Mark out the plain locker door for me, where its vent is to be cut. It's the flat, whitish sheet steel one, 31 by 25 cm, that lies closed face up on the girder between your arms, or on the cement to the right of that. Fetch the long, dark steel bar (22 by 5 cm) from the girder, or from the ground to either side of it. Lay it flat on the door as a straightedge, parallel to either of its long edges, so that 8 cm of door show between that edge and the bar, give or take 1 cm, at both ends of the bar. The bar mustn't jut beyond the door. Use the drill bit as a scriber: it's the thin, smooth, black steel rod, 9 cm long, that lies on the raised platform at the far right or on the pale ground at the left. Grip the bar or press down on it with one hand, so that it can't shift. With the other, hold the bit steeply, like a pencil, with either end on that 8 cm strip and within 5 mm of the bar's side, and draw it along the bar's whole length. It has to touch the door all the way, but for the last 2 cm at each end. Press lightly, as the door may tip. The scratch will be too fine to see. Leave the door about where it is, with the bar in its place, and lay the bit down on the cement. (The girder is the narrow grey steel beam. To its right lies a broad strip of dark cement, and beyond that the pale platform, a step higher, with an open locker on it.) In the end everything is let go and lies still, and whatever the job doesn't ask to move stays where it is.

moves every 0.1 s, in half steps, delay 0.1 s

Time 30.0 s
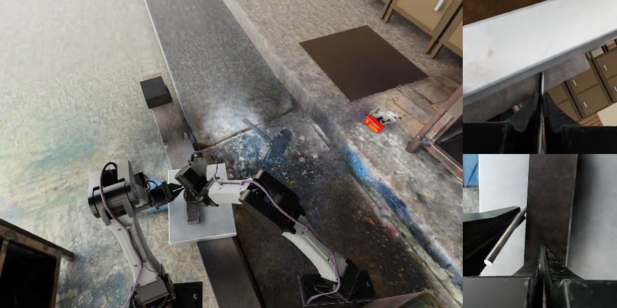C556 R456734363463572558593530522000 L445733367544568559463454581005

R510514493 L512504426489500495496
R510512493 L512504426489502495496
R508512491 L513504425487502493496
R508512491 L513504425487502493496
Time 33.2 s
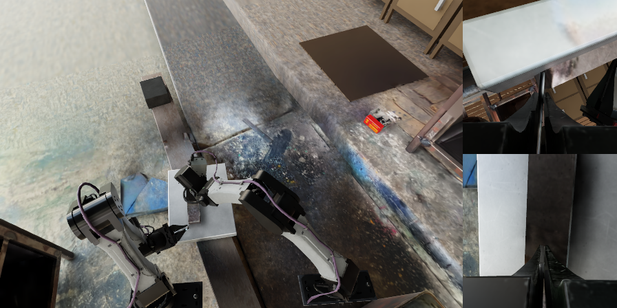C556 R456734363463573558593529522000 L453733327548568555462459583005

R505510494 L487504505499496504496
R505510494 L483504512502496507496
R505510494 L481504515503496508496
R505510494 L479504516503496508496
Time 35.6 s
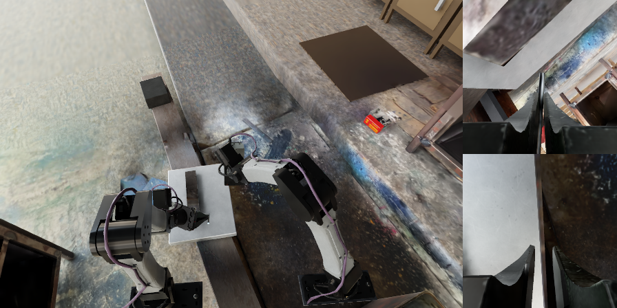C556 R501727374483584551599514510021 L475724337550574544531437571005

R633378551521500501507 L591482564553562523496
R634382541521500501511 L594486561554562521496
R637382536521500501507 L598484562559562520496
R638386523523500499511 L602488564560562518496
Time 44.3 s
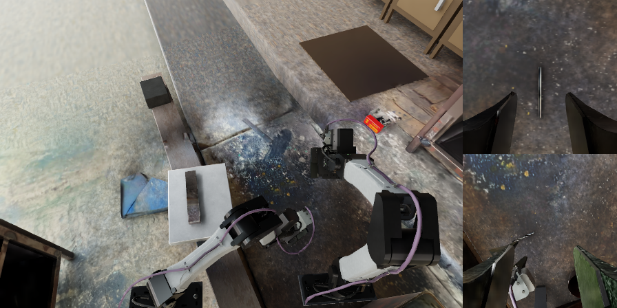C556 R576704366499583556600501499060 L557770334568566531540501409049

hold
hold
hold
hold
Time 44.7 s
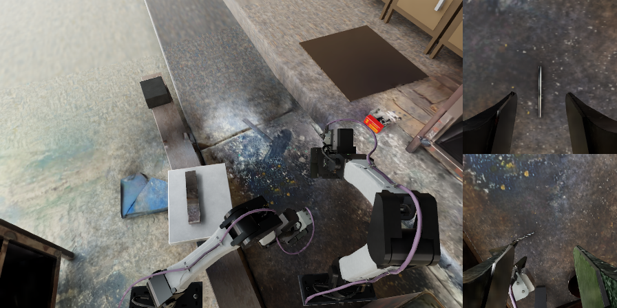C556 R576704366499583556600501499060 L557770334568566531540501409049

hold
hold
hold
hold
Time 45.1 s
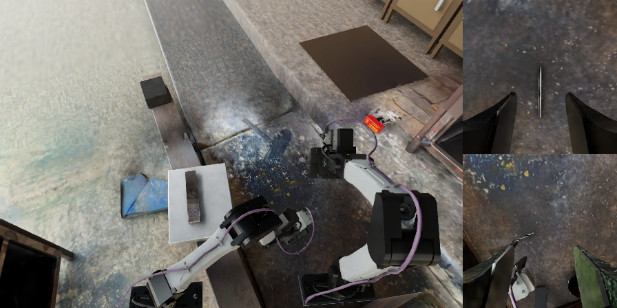C556 R576704366499583556600501499060 L557770334568566531540501409049

hold
hold
hold
hold
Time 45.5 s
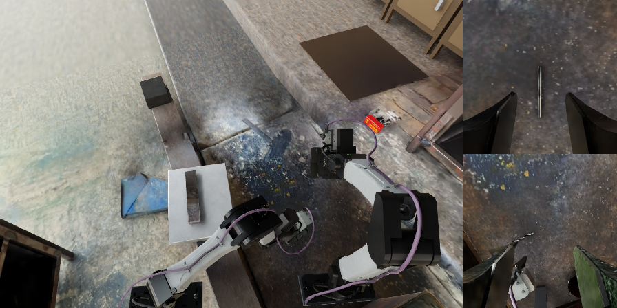C556 R576704366499583556600501499060 L557770334568566531540501409049

done
